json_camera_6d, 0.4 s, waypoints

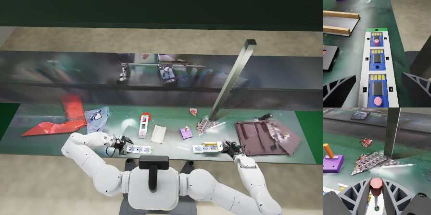R 459 256 1233, -22 -43 87, 96 -23 13, 15. L -240 327 1357, 75 37 55, -4 86 -52, 79. Camera 1377, -1 -51 -86
{"right": {"position": [0.459, 0.256, 1.233], "rotation": [-0.145, -0.873, -0.467, 0.964, -0.230, 0.132], "gripper": 0.015}, "left": {"position": [-0.240, 0.327, 1.357], "rotation": [0.659, -0.365, -0.657, -0.041, 0.855, -0.517], "gripper": 0.079}}

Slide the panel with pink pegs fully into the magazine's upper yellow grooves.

{"right": {"position": [0.459, 0.257, 1.233], "rotation": [-0.145, -0.872, -0.467, 0.964, -0.231, 0.133], "gripper": 0.000}, "left": {"position": [-0.228, 0.343, 1.386], "rotation": [0.659, -0.365, -0.658, -0.039, 0.857, -0.514], "gripper": 0.080}}
